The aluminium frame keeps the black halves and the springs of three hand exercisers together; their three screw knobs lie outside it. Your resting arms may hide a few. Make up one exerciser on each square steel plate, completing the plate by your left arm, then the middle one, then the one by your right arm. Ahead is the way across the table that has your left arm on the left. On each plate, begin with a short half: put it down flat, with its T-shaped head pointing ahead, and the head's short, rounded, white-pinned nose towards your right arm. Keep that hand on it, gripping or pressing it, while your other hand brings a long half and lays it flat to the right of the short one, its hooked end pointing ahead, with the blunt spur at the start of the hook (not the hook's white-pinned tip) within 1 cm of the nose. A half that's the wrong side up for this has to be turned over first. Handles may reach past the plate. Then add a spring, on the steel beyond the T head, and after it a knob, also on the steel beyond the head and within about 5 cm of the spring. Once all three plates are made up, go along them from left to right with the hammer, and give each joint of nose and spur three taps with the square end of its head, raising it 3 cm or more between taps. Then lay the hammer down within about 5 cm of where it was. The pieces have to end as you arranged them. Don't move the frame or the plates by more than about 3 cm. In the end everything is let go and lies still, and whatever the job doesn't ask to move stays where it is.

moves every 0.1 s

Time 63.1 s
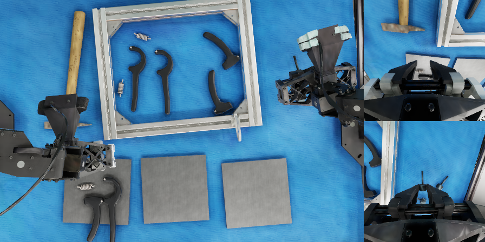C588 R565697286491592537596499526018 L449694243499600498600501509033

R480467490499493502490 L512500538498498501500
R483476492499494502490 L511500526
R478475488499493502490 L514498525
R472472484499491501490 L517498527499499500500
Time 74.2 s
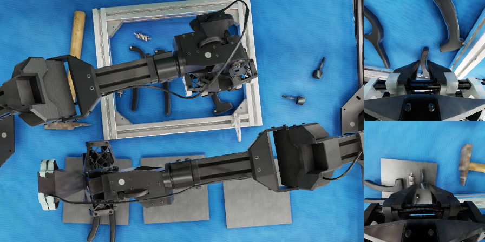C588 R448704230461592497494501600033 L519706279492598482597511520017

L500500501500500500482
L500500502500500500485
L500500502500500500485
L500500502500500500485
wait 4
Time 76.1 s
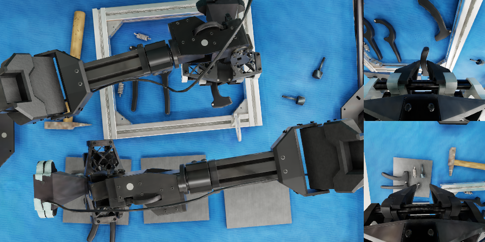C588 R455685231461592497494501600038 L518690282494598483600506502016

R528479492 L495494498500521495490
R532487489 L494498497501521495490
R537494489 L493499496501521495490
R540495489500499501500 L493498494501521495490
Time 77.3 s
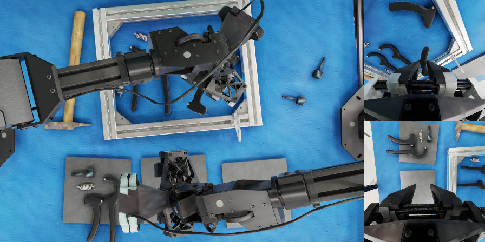C588 R489681226461592496495502600040 L512689278499599488581494442016

R540502492498503498500 L491500492501515497490
R539503493498503498500 L492500491501515497490
R540503492497505497500 L491500491501515498490
R541504492495507496500 L490500491501515498490
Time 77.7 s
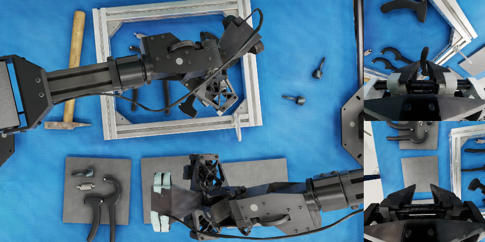C588 R503681224463593495501506600040 L510689276500599489568492427016

R542504492494508495500 L490500490501515497490
R543505493494509495500 L490501489501515497490
R543506494494510494500 L490501489502516497490
R541507494495509494500 L489502489502515498490
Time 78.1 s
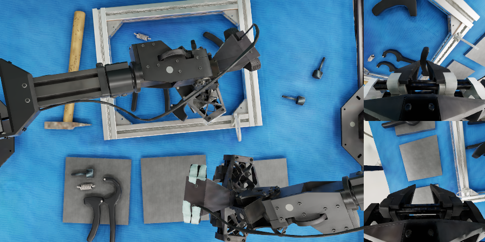C588 R517681223467594492514513598040 L506689273502600491553491415016

R542508496494510493500 L488501488502516498490
R544508496494510493500 L487502488501517498490
R539508498495509493500 L488503489501514498490
R540508500495510493500 L486503488501516498490
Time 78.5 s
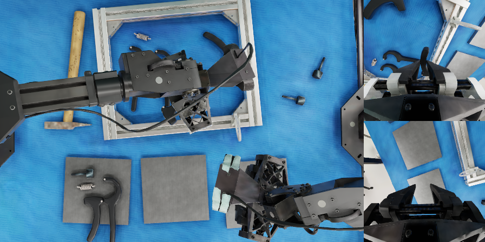C588 R529681222470595489526520594040 L503689270503600492537492408016

R542508503495512492500 L484502486502518498490
R533508502496509493500 L487502488502514498490
R531508505496509492500 L486503485502515498490
R533509509495512490500 L483504484502519498490
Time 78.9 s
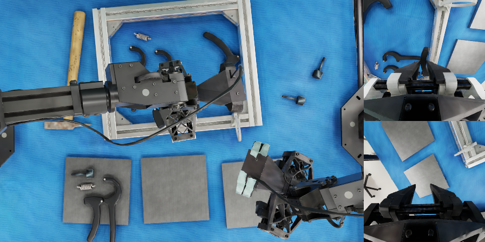C588 R541681223475596485541525588040 L498689266505600494515494401016

R532509517494515489500 L480504481502522498490
R527509523494516488500 L478505479502523499490
R519509530494517488500 L477505478503523499490
R515509533494517488500 L476505477503523499490
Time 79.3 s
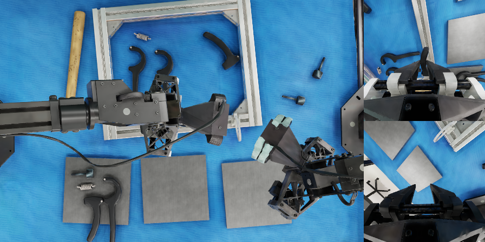C588 R549681231481596481560527575040 L491689259506600496486497401016

R506509537494516487500 L477506476503523499490
R499509539493516487500 L477506476503522499490
R492509539494516487500 L477507477503521499490
R486506538494515489500 L479506478503520499490
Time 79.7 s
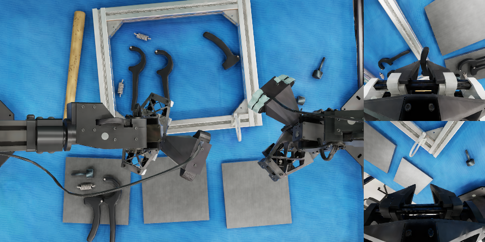C588 R548682245489597476577523560040 L484689251508600498459502409016

R488505529495510492500 L484507483502515500490
R485505528496509492500 L485507484502514501490
R481505530496510491500 L484507484503515501490
R480505530496510491500 L484507482502515501490
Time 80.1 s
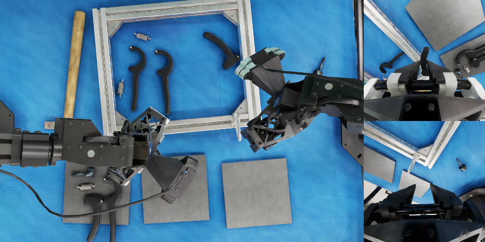C588 R543682255493596473585520548040 L480689246509600500443505418016

R478504531496510492500 L486507482502515501490
R475504531496510492500 L486507482502515501490
R473504533496510492500 L485508482503515501490
R482505522497507494500 L489507487502509501490
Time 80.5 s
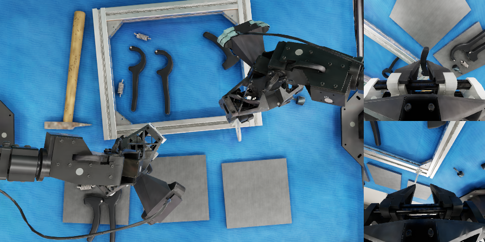C588 R535682266496595470592515537040 L476689240510599501429508430016

R481505521497507494500 L490508487502509502490
R476505523497508493500 L490508486502511501490
R471505529497510492500 L488508483503514501490
R479505523497508493500 L489508485502511502490
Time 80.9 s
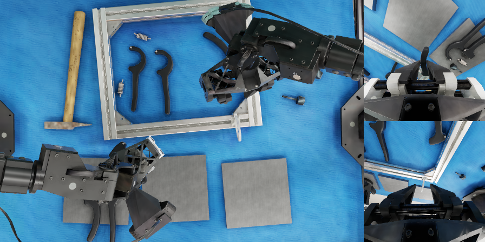C588 R526682273499595468596510528040 L474689235511599502421510440016

R478504523498507493500 L490508486502511502490
R473503524498508493500 L491507486502512502490
R469504527497509493500 L490508482503514502490
R477505521498507494500 L492508485502510501490
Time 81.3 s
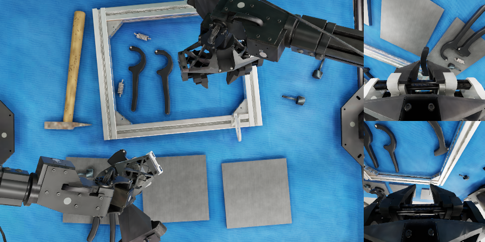C588 R517682281502594466598504518040 L473689230511599503413512453016

R477507522498505495500 L493509485503511502490
R472509523499504496500 L496510483503513502490
R468510526499505496500 L496511480504515503490
R470517525499503497500 L499511478504515502490
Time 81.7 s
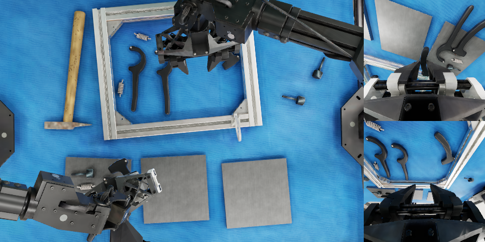C588 R507684288504594465599501513040 L472689225512599505406513468016

R472524523 L502510478504515502490
R473526522 L503510479504515502490
R475529520 L505510478504517503490
R477532518 L507510478505518503490
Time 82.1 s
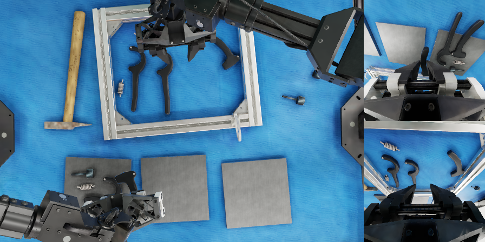C588 R498691294504594465599501513040 L474689219513599506402514485016

R483527514 L506510482504514502490
R489520510 L510510481505515502490
R492516508 L514512479505519502490
R497516504 L517519479506521503490
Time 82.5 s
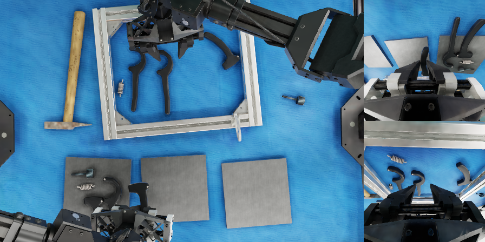C588 R493699297504593465599500513040 L479689211515599509402514510016

R501515500 L516523481506520503490
R502512499 L511522487504514502490
R504510498 L507522491503509502490
R503507498 L505523493502506502490
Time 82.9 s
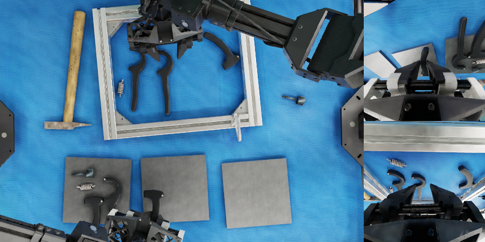C588 R493702297503594465599501512040 L483694208516598510405512527016

R503506498 L504523494502505502490
R503505499 L503520494502504502490
R503505499 L502518495502504502490
R503505499 L501518495501503502490
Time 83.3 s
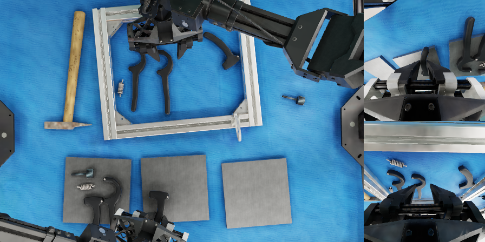C588 R493702297503594465599501512040 L485698206516598511406511532016

R503504499 L500518496
R502503499 L500517497
R501501499 L499516498500500501490
L498515499500500500490
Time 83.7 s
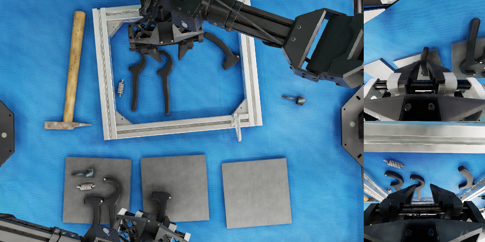C588 R493703297505593465599500512040 L487700206517598510406512533016

L497513498
L495513500
L493513501
L493513501
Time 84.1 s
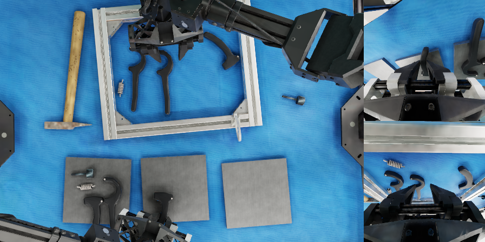C588 R494703297505593465599500512040 L487700205518598510407514533016

L493513501
L494511501
L496506500
L498503500
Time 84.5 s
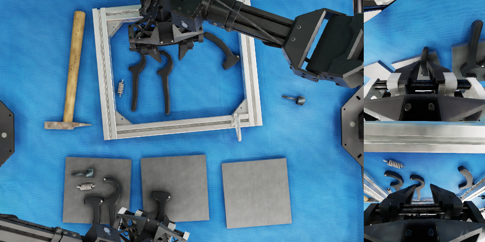C588 R494703297505593465599500512040 L486702206516598511406512533016

L499502500
L499502500
L499502500
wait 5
R500504499
R500507498
R501508496
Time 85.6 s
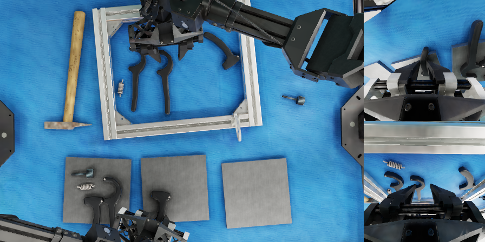C588 R493704297504594465599500512040 L486703206516598511406512533016

R501509495
R501509494
R501510493
R501508493
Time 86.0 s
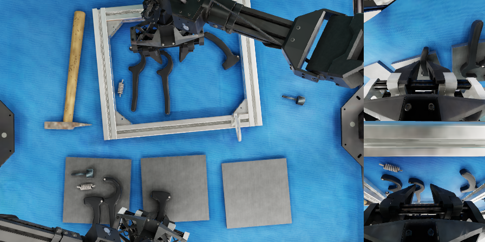C588 R494707297504594465599500511040 L486703206516598511406512533016

R500505493
R500503494
R499502495
R499502495
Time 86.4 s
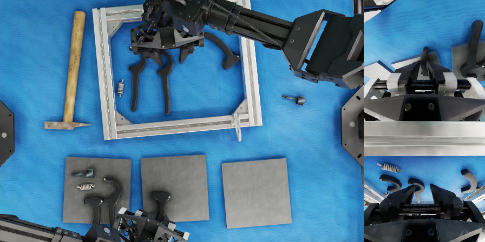C588 R494707296504594465599500511040 L486703206516598511406512533016

R500502496
R500501498
hold
hold
hold
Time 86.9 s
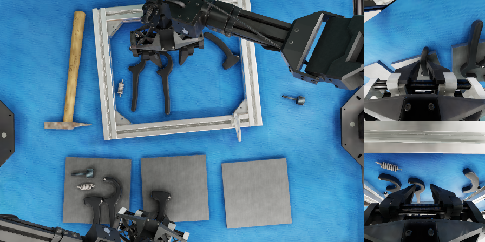C588 R494708295505593465599500512040 L486703206516598511406512533016

R500500501500500500460
R500500501500500500460
R500500500500500500475
R500499501500501500487
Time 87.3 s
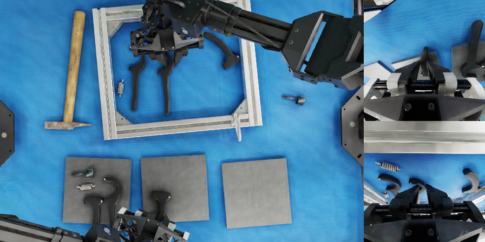C588 R494708295505593465599500512015 L486703206516598511406512533016

R500499501500501500487
R500499501500501500487
R498490501501500501490
R495479503502500503490
R495465503502500503490
R495452503502500503490
R499453495502501503490
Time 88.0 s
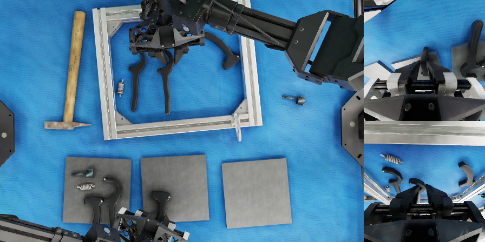C588 R494700295505593465599499512014 L486703206516598511406512533016

R503460487501502502490
R507474473
R511485462500503501490
R509491465
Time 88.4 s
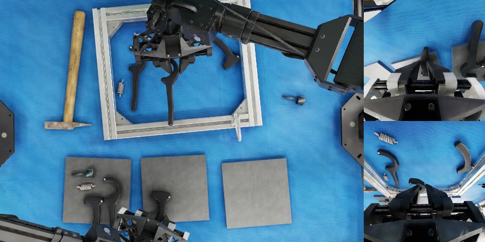C588 R497694287504593465600500510014 L486703206516598511406512533016

R509492465501502501490
R511494464501503501490
R512495461500503501490
R513495459500503501490
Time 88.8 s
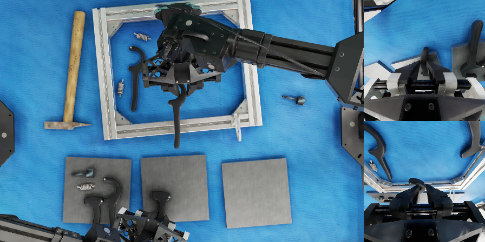C588 R501693276503594465600500507014 L486703206516598511406512533016

R513496459
R513496459500503501490
R514497459
R514498459500503500490
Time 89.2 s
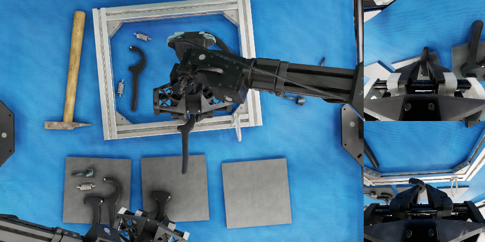C588 R506693260502594465600500504014 L486703206516598511406512533016

R514498460
R514498459500503501490
R514498459
R514498459500503500490
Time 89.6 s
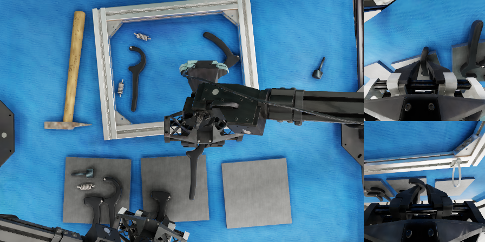C588 R511693246500594465600500500014 L486703206516598511406512533016

R512502458
R509505458500503500490
R507507460
R498510467500502500490
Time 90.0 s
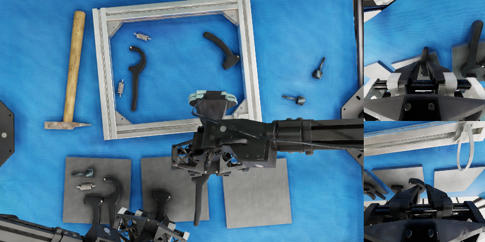C588 R514694234500594465600500498014 L486703206516598511406512533016

R491512474
R488515481500502499490
R486512484
R489509488
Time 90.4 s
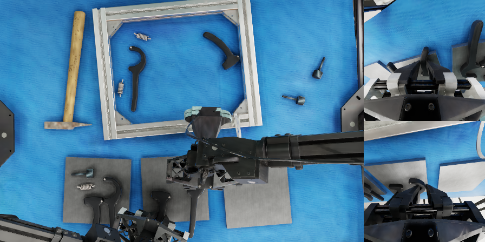C588 R511699226499594465600499496014 L486703206516598511406512533016

R489507491500502500490
R489506493
R490506494
R491505495
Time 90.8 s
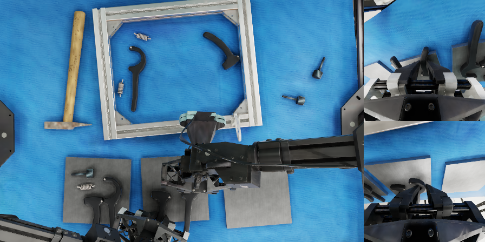C588 R508700224499594465600499495014 L486703206516598511406512533016

R492505496
R493507497
R493507498
R494505498
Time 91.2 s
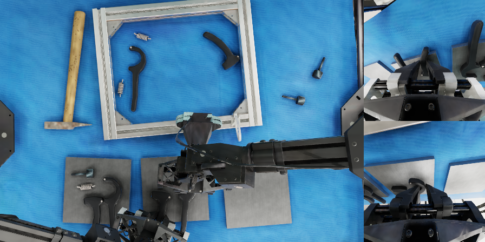C588 R507702223499594465600499495014 L486703206516598511406512533016

R495502498
R497501498
R497501498
R497501498
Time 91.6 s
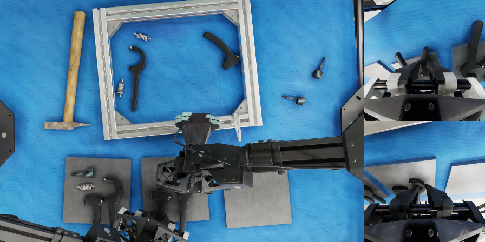C588 R506703223499594465600499495014 L486703206516598511406512533016

R498500498
R499500498
hold
hold
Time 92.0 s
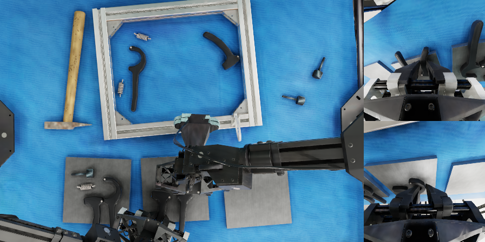C588 R506703223499594465600499495014 L486703206516598511406512533016

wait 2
R499503500
R497505499500499500490
R498506499
R495503499
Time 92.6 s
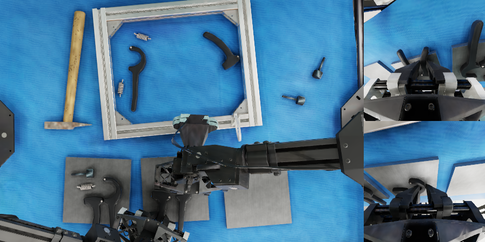C588 R505704223499594465600499495014 L486703206516598511406512533016

R494502500
R495501500
R497501501
hold
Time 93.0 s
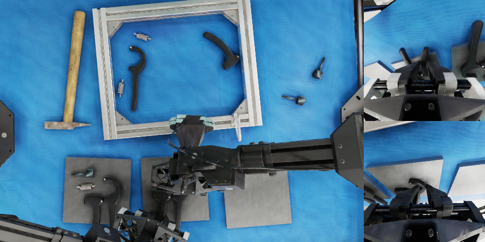C588 R503705222499594465600499495014 L486703206516598511406512533016

hold
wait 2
R500499501500499501521
R501500501500499501521
R500500501500500500516
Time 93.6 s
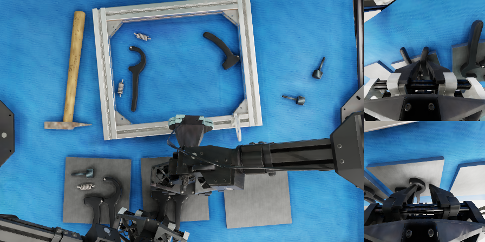C588 R503705222499594465600500496033 L486703206516598511406512533016

hold
hold
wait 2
R499491502
R499483504500501501500
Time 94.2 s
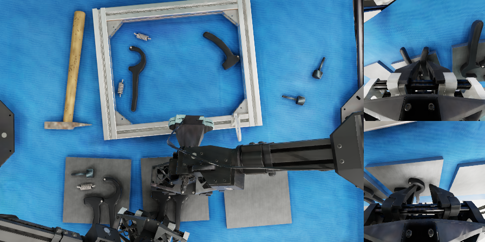C588 R504704222500594465600499496034 L486703206516598511406512533016

R499469506500500502511
R499457508500499503511
R511462509502493504506 L499501500500500500521
R520470511504488505500 L499501500500500500521
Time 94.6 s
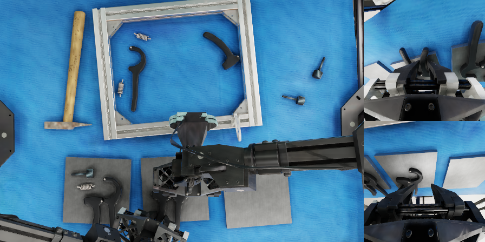C588 R506693224499594466600501502045 L486703206516598511406512533026

R532484512505485505500 L500499500500500500516
R539495513505483505500
R532499511504487504500
R533501512504487504500 L499492500500500499500
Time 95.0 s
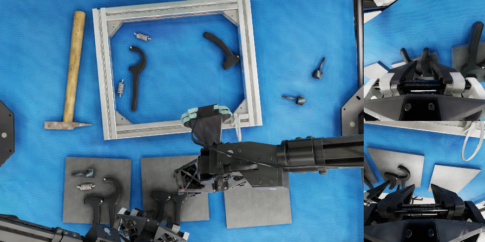C588 R517691228500596471598507521045 L486703205516598511406512533035

R536502514505486504500 L498485500
R532501513504487503500 L498482500
R533502515504486503500 L498475500499500498525
R537504518505485503500 L498468501498499497525
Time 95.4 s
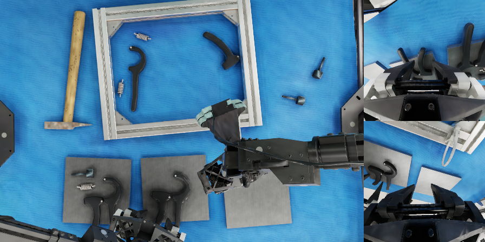C588 R528690232500597475592510539045 L483701205514598512406510532052

R532503517504487502500 L499468501498499497513
R532503519504487502500 L498475505497495497500
R534504523505486502500 L497482509496490498500
R530504521504488501500 L498484509497490498500
